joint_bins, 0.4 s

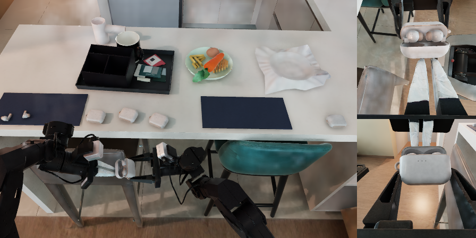R joints 39 165 -107 -73 63 14, 369 158 19, -22 97 10, 98 22 0, 59. L joints 3 121 -71 31 -55 73, 355 214 28, 16 -81 -57, -98 -21 2, 8. Camera 5 15 751, 61 2 -79, 6 -100 2

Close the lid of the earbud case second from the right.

128 128 128 128 128 128 48 124 125 120 133 129 121 20
